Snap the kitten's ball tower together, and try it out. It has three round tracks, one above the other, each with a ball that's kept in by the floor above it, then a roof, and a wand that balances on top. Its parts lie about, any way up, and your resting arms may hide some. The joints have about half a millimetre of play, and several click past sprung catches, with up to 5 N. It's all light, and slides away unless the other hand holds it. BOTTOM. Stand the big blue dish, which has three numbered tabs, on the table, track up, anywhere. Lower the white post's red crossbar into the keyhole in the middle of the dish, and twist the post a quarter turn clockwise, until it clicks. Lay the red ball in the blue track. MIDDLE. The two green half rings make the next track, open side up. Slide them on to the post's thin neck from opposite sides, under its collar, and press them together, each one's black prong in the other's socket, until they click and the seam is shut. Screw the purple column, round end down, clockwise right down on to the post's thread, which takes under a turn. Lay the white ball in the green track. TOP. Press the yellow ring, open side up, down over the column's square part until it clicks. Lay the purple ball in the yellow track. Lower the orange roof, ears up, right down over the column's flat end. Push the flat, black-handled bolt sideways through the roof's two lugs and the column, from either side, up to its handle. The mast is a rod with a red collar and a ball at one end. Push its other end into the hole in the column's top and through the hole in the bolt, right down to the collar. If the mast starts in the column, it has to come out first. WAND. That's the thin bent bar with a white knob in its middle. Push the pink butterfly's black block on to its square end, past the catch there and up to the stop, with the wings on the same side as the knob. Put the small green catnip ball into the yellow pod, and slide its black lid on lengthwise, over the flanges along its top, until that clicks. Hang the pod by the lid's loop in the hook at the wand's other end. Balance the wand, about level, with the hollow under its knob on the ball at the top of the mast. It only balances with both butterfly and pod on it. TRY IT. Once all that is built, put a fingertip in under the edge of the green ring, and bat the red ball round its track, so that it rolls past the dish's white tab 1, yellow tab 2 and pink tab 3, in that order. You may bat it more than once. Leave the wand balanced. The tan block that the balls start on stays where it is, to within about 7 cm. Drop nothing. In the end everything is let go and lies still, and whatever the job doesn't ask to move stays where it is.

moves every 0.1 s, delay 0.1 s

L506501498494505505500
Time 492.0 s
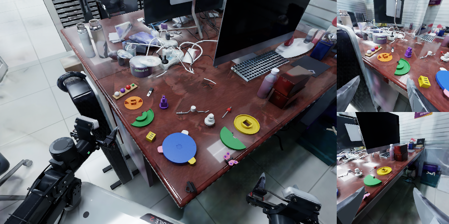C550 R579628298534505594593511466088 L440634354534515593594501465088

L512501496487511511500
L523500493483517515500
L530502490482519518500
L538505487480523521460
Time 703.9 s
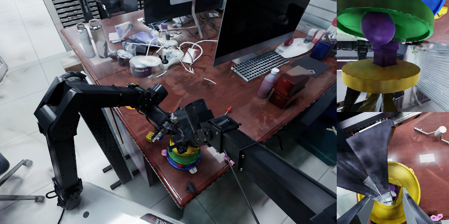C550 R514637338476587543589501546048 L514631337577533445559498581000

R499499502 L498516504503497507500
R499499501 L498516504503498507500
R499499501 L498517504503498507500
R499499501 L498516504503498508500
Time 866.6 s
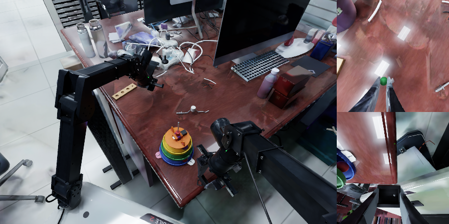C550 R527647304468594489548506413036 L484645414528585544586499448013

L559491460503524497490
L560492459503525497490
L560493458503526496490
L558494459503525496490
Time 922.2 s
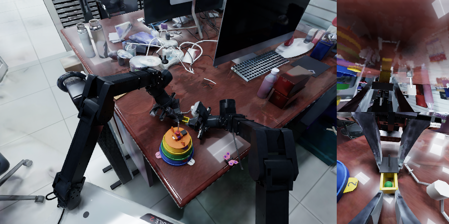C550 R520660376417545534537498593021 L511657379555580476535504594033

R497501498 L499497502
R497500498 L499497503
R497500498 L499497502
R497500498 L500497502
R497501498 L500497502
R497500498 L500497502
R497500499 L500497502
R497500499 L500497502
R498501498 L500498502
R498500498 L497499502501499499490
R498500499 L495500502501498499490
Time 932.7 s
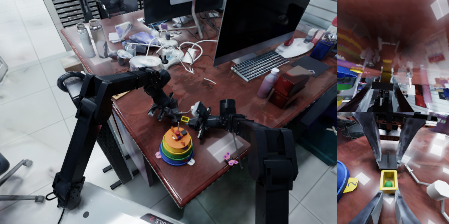C550 R521660376417544533536498593021 L509657379555580477534504594033

R497500498 L502495499
R497500498 L501495500
R497500498 L501495500
R497500498 L501495500
R497500498 L501495500
R497500498 L501495500
R497500498 L501496500
R497500498 L501498500
R497500498
R496500498
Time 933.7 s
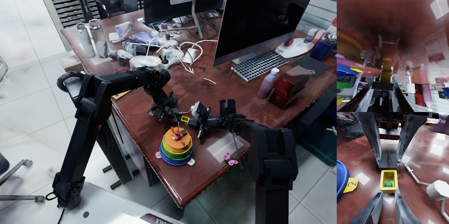C550 R520660376417544533536498593021 L509656379556580477534503594033

R497500498
R497500498
R497500498
R497500498
R497500498 L500499500501499501490
R497500498 L499500501501499503490
R497500498 L499500501501499503490
R497500498 L499502500
R497500498 L498503500
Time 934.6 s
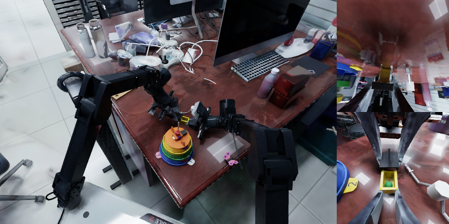C550 R520660376417544533536498593021 L509655380555580478534503594033

R497500498 L497503501
R497500498 L497503501
R497500498 L497504501
R497500498 L497504501
R497500498 L497504501
R497500498 L497504501
R497500498 L497504501
R497500498 L497504501
R497500498 L497504501
R497500498 L498503500
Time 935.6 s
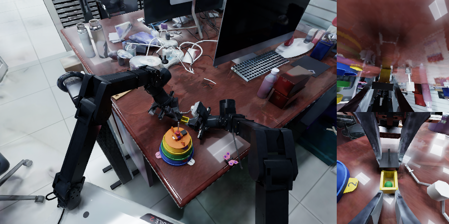C550 R520660376417544533536498593021 L509655380555581478534503594033

R497500498 L498503500
R497500498 L498503500
R497500498 L498503500
R497500498 L498503500
R497500498 L498503500
R497500498 L498503500
R497500498 L498503500
R497500498 L498502500
R497500498 L498502500
R497500498 L498502500
R497500498 L498502500
R497500498 L498502500
R497500498 L498504500
R497500498 L498506500499500500490
R497500498 L500506500
R497500498 L502506499499500499490
R497500498 L503506499
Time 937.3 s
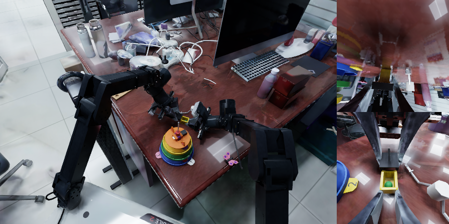C550 R520660376417544533536499593021 L509655380556580478533503594033

R497500498 L505507498499500498490
R497500498 L507507498
R497500498 L508507497
R497500498 L511507496
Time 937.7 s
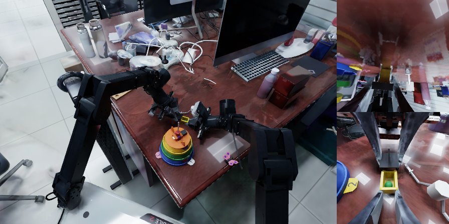C550 R520660376417544533537499593021 L509655380557579478532503595033

R497500498 L513507496
R497500498 L515506495
R496500498 L517506494
R495500498 L516507494
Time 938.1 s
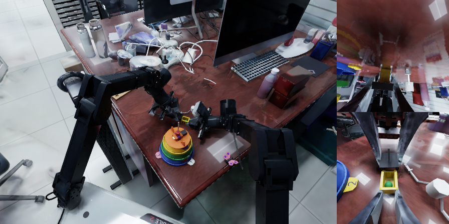C550 R521660377417544534537499593021 L510655380556580479531503595033

R494500498 L518507493
R494500498 L514507493
R494500498 L506507498
R494500498 L505507498
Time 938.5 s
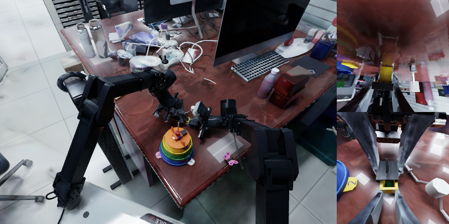C550 R521660377417544534537499593021 L515655377558579478533502594033

R494500498 L507507498
R494500498 L507507498
R494500498 L507507498
R494500498 L508507497
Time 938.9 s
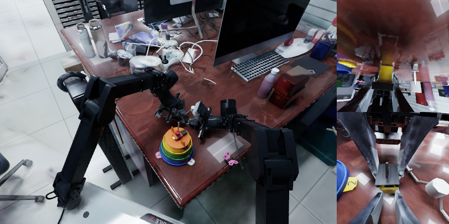C550 R521660377417544534537499593021 L517655377558579478533502594033

R494500498 L507507498
R494500498 L507507498499500499490
R494500498 L510507497
R494500498 L510507497
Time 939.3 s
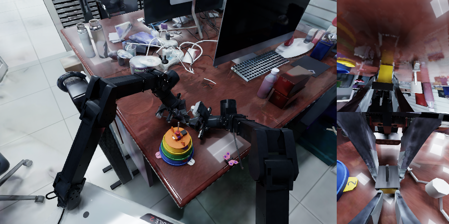C550 R521660377417544534537499593021 L519655377558578478532502595033

R494500498 L509508496
R494500498 L508508496
R494500498 L507508497
R494500498 L505508497
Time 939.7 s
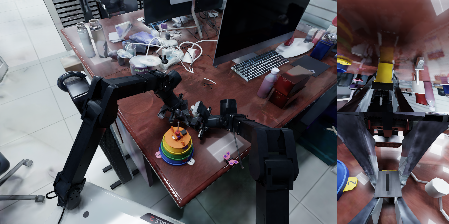C550 R521660377417544534537499593021 L521655376558578478532502595033

R494500498 L505507497
R494500498 L505507497
R494500498 L505508497
R494500498 L505507497
R494500498 L505507497
R494500498 L505508497
R494500498 L505508497
R498502499500500499490 L502503499500501502490
R501504501501501498490 L498498501502502505490
R501504501 L490498503502502504490
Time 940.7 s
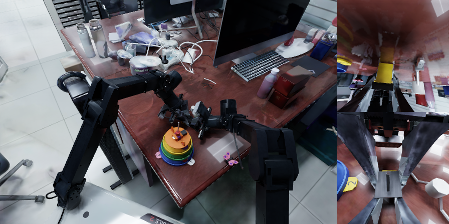C550 R521660377417544534537498593021 L520655376556580479532503595033

R500504500 L484498504
R500504500 L480498505
R501504501 L479498507
R501504500 L483499506
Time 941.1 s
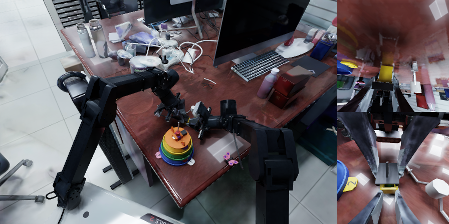C550 R521660377416543534537498593021 L514655378554581479533503594033

R501504500 L487500504
R501504501 L489500503
R501504500 L490501503
R501504500 L491502503
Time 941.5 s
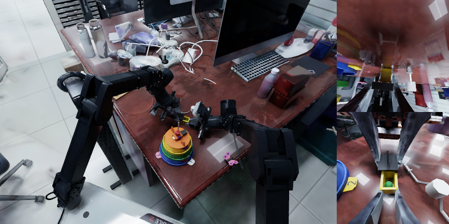C550 R521660377416543534537498593021 L510655379555581478534503594033

R501504500 L493502502
R501504500 L494504502
R501504500 L497505501
R501504500 L502501501
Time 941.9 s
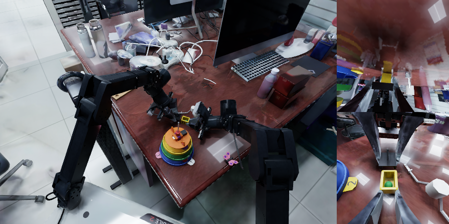C550 R521660377416543534537498593021 L507657380553582479532504595033

R501504500 L505500501
R501504500 L506500500
R501504500 L506500500
R501504500 L505499499
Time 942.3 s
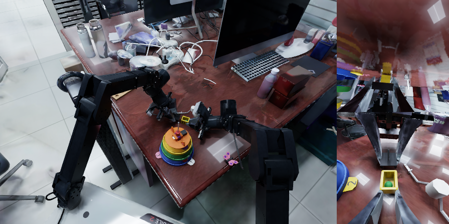C550 R521660377416543534537498593021 L507658380553582479532503595033

R501504500 L505498499
R501504500 L505498500
R501504500 L505498500
R501504500 L505498500
R501504500 L505498500
R501504500 L505498500
R501504500 L505498500
R501504500 L505498500
R501504500 L505498500
R501504500 L505498500
R501504500 L505498500
R501504500 L504498499
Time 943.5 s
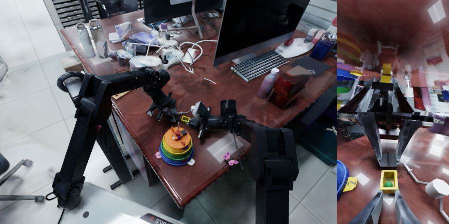C550 R521660377416543534537498593021 L507658380553582479533503594033

R501504500 L503497499
R501504500 L502498500
R501504500 L502498500
R501504500 L502498500
R501504500 L501498500
R501504500
R501504500 L501499499
R501504500
R501504500
R501504500
R501504500 L501499499
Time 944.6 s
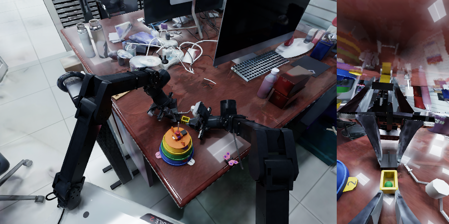C550 R521660377416543534537498593021 L508657380554581479533503594033

R501504500
R501504500
R501504500
R501504501 L502498500
R501504500 L503496500
R501504500 L504495500499501499490
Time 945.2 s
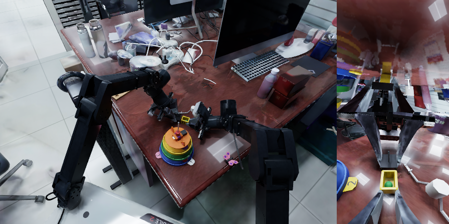C550 R521660377416543534537498593021 L509657380555581479533502594033

R501504500 L503496499
R501504500 L501498498
R501504500
R501504500
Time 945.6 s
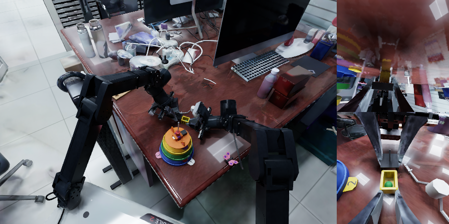C550 R521660377416543534537498593021 L509656380555580478534503594033

R501504500
R501504501
R501504500
R501504500
R501504500
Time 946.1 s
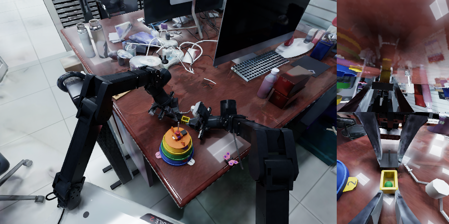C550 R521660377416543534537498593021 L509656380555580477534503594032

R501504500 L501500500
R501504500 L503501500
R501504500 L504501499
R501504500 L503502499
R501504500 L503501499
R501504500 L503501499
R501504500 L503501499
R501504501 L503500499
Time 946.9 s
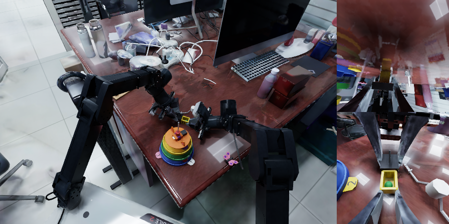C550 R521660377416543534537498593021 L510656380555581477535503594032

R501504500 L502500500
R501504500
R501504500 L502499500
R501504500 L502499500
R501504500
R501504500
R501504500
R501504500
R501504500
R501504500
R501504500 L503499500
R501504500 L505500499500500498490
R501504500 L506500498
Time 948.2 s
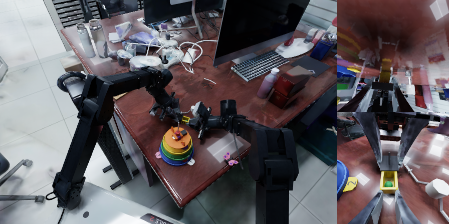C550 R521660377416543534537498593021 L511657380555581477534503594032

R501504500 L507499498
R501504500 L506499498
R501504500 L506499498500500498490
R501504500 L504499499
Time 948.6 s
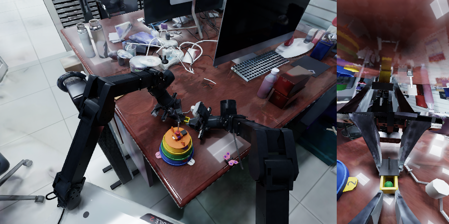C550 R521660377416543534537498593021 L513657379556580477534503594032

R501504500
R501504500
R501504500
R501504500
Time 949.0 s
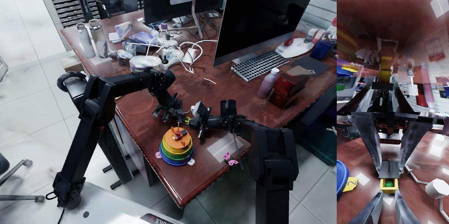C550 R521660377416543534537498593021 L514657379556579477535502594032

R501504500
R501504500
R501504500
R501504500 L502500499
R501504500 L505500498
R501504500 L505500499
R501504500 L507501498500499501490
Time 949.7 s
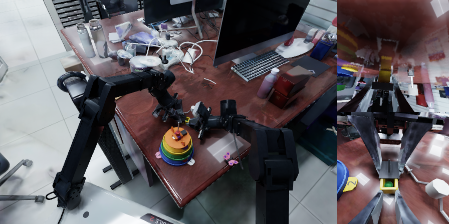C550 R521660377416543534537498593021 L514657379557579477534503594032

R501504500 L510500497
R501504500 L510500497
R501504500 L511501496
R501504500 L510500497500501498490
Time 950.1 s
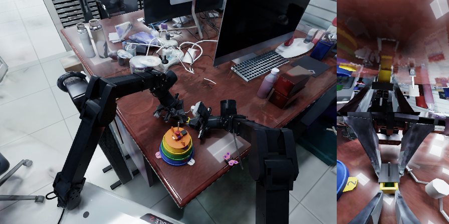C550 R521660377416543534537498593021 L516657378556580478533503594032

R501504500 L510500497
R501504500 L512500496
R501504500 L515500495500501497490
R500504500 L516500495500501497490
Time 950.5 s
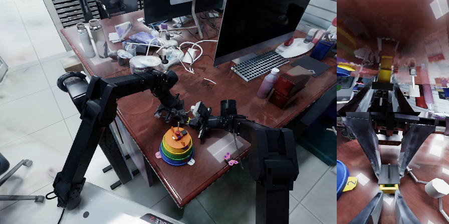C550 R521660377416543534537498593021 L517657378556580478533503594032

R500504500 L516500494499501496490
R500504500 L516500494499501496490
R500504500 L517500494499501496490
R499504500 L516500494499501496490
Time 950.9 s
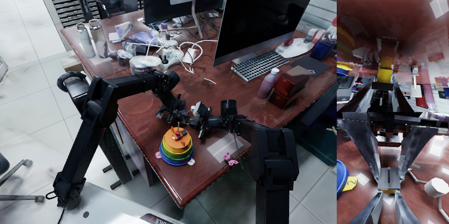C550 R522660377417543534537498593021 L518657377556580479533502594032

R498504500 L514500494499501496490
R498504500 L514500494498501497490
R498504500 L514500494498501497490
R497504500 L513500494499501497490
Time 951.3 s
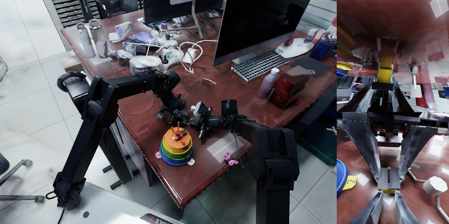C550 R522660377417543535537498593021 L519657377557580479533502594032

R497504499 L512500494499501497490
R497504500 L513500494499501497490
R497504500 L512500494499501497490
R497504499 L500500497499500499490
R497504499 L487500501500500501490
R497504500 L488500500500500501514
